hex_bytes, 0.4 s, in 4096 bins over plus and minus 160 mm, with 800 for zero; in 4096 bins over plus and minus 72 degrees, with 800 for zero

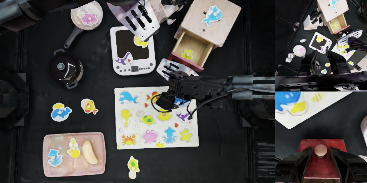R 166 622 120, 22 90 36, -87 2 49, 38. L 8 417 202, 25 95 18, 59 0 -81, 26. Camera 677, 2 100 7, 100 -2 0

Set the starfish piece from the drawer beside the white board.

7C87F26B38058368004E48008008008008008008C8
